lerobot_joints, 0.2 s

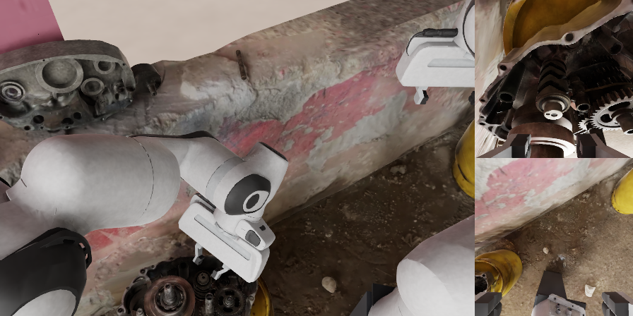R joints -52 -62 -24 -157 -20 98 62, 242 -521 525, 1 1 -100, -34 -94 -1, 78. L joints 1 53 -5 -82 3 92 36, 246 -85 182, -32 61 -73, -84 -53 -8, 36. Camera -95 -28 965, 59 -21 -78, -34 -94 0
{"right_j1.pos": -52.0, "right_j2.pos": -61.5, "right_j3.pos": -24.0, "right_j4.pos": -156.8, "right_j5.pos": -20.5, "right_j6.pos": 97.6, "right_j7.pos": 62.2, "right_grip.pos": 100, "left_j1.pos": 0.6, "left_j2.pos": 53.1, "left_j3.pos": -4.7, "left_j4.pos": -82.4, "left_j5.pos": 2.6, "left_j6.pos": 92.1, "left_j7.pos": 35.8, "left_grip.pos": 46}

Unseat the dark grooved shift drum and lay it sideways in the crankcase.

{"right_j1.pos": -52.0, "right_j2.pos": -61.5, "right_j3.pos": -24.0, "right_j4.pos": -156.8, "right_j5.pos": -20.5, "right_j6.pos": 97.6, "right_j7.pos": 62.2, "right_grip.pos": 100, "left_j1.pos": 0.7, "left_j2.pos": 53.0, "left_j3.pos": -4.5, "left_j4.pos": -87.0, "left_j5.pos": 2.7, "left_j6.pos": 97.2, "left_j7.pos": 35.7, "left_grip.pos": 45}
